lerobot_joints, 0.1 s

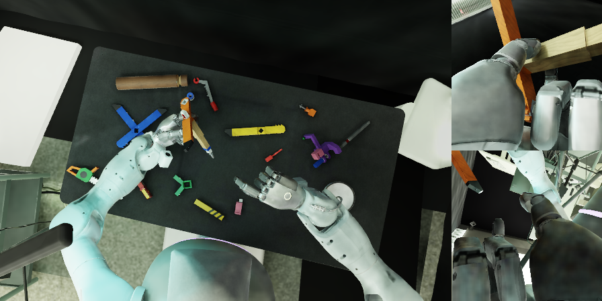R joints 55 -68 26 120 -111 -32 25, 343 -36 319, 20 85 -49, -41 -39 -83, 37, tips -51 -73 200, -48 -118 200, -27 -79 96, -7 -82 91, 12 -87 82. L joints 45 -42 24 70 -5 35 24, 481 132 220, -1 -73 68, 74 -47 -49, 15, tips -46 84 191, -49 112 194, -26 78 96, -7 82 92, 11 86 82. Camera 381 10 1287, 4 1 -100, 16 -99 0
{"right_j1.pos": 55.3, "right_j2.pos": -68.2, "right_j3.pos": 26.2, "right_j4.pos": 119.8, "right_j5.pos": -111.4, "right_j6.pos": -31.6, "right_j7.pos": 25.5, "right_grip.pos": 39, "right_thumb_x.pos": -51.2, "right_thumb_y.pos": -73.3, "right_thumb_z.pos": 199.6, "right_index_x.pos": -48.0, "right_index_y.pos": -118.3, "right_index_z.pos": 199.7, "right_middle_x.pos": -27.1, "right_middle_y.pos": -78.7, "right_middle_z.pos": 96.0, "right_ring_x.pos": -6.6, "right_ring_y.pos": -81.7, "right_ring_z.pos": 91.4, "right_little_x.pos": 12.3, "right_little_y.pos": -87.0, "right_little_z.pos": 82.0, "left_j1.pos": 44.5, "left_j2.pos": -42.4, "left_j3.pos": 23.8, "left_j4.pos": 69.8, "left_j5.pos": -4.5, "left_j6.pos": 35.0, "left_j7.pos": 23.7, "left_grip.pos": 15, "left_thumb_x.pos": -45.8, "left_thumb_y.pos": 83.9, "left_thumb_z.pos": 191.3, "left_index_x.pos": -49.4, "left_index_y.pos": 111.8, "left_index_z.pos": 194.1, "left_middle_x.pos": -26.3, "left_middle_y.pos": 78.4, "left_middle_z.pos": 96.5, "left_ring_x.pos": -7.0, "left_ring_y.pos": 81.6, "left_ring_z.pos": 91.7, "left_little_x.pos": 11.3, "left_little_y.pos": 86.2, "left_little_z.pos": 82.2}

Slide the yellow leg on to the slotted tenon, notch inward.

{"right_j1.pos": 56.4, "right_j2.pos": -62.6, "right_j3.pos": 24.6, "right_j4.pos": 115.1, "right_j5.pos": -113.7, "right_j6.pos": -23.8, "right_j7.pos": 20.6, "right_grip.pos": 41, "right_thumb_x.pos": -51.1, "right_thumb_y.pos": -73.5, "right_thumb_z.pos": 199.6, "right_index_x.pos": -48.0, "right_index_y.pos": -118.1, "right_index_z.pos": 199.6, "right_middle_x.pos": -27.1, "right_middle_y.pos": -78.7, "right_middle_z.pos": 96.0, "right_ring_x.pos": -6.6, "right_ring_y.pos": -81.6, "right_ring_z.pos": 91.4, "right_little_x.pos": 12.3, "right_little_y.pos": -87.0, "right_little_z.pos": 82.0, "left_j1.pos": 44.5, "left_j2.pos": -42.4, "left_j3.pos": 23.8, "left_j4.pos": 69.8, "left_j5.pos": -4.5, "left_j6.pos": 35.0, "left_j7.pos": 23.7, "left_grip.pos": 0, "left_thumb_x.pos": -46.0, "left_thumb_y.pos": 83.4, "left_thumb_z.pos": 191.5, "left_index_x.pos": -49.3, "left_index_y.pos": 111.5, "left_index_z.pos": 194.0, "left_middle_x.pos": -26.3, "left_middle_y.pos": 78.3, "left_middle_z.pos": 96.5, "left_ring_x.pos": -7.0, "left_ring_y.pos": 81.6, "left_ring_z.pos": 91.8, "left_little_x.pos": 11.3, "left_little_y.pos": 86.2, "left_little_z.pos": 82.2}
